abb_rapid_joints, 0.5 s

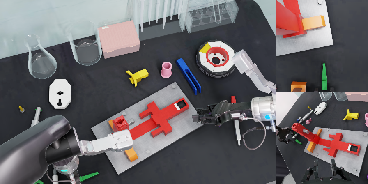R joints 31 63 -46 -93 78 35 32, 442 -158 140, 30 81 -50, 61 -57 -55, 29. L joints -88 42 112 -98 -35 56 -43, 383 187 47, 1 0 -100, -99 -14 -1, 29. Camera 93 86 1089, 42 -10 -90, -23 -97 0
T_ROB_R: MoveAbsJ [31.5,63.3,-45.8,-93.0,77.7,35.1,31.9], vmax, fine, tool0;
T_ROB_R: g_MoveTo 29.1;
T_ROB_L: MoveAbsJ [-88.0,42.2,112.5,-97.6,-34.7,56.2,-42.6], vmax, fine, tool0;
T_ROB_L: g_MoveTo 28.6;

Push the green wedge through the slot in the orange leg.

T_ROB_R: g_MoveTo 28.4;
T_ROB_L: MoveAbsJ [-83.7,40.6,112.5,-95.0,-34.7,55.0,-38.9], vmax, fine, tool0;
T_ROB_L: g_MoveTo 23.7;
